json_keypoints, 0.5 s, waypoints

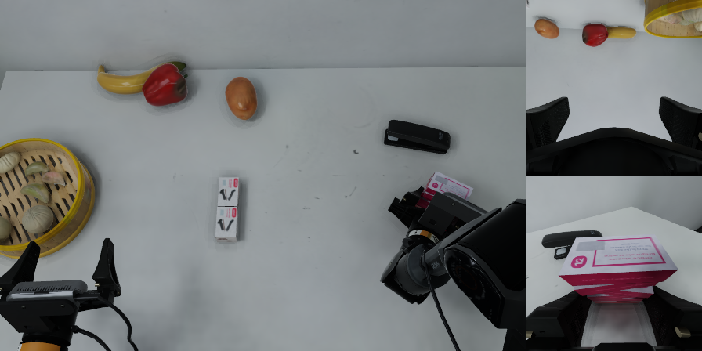R 330 -279 23, 74 -43 -52, -51 -86 -1, 67. L 183 300 196, 98 4 -20, -5 100 -3, 100. Camera 3 2 830, 43 4 -90, 3 -100 -3
{"right": {"points": [241.3, -227.2, 84.7, 352.3, -241.7, 23.3, 307.4, -316.7, 22.1]}, "left": {"points": [65.4, 294.6, 219.7, 180.0, 359.4, 194.2, 185.9, 239.8, 198.0]}}

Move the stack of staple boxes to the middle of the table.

{"right": {"points": [241.1, -227.3, 88.1, 351.1, -242.9, 25.8, 306.9, -316.6, 25.4]}, "left": {"points": [65.4, 294.6, 219.8, 180.0, 359.4, 194.4, 185.9, 239.8, 198.3]}}
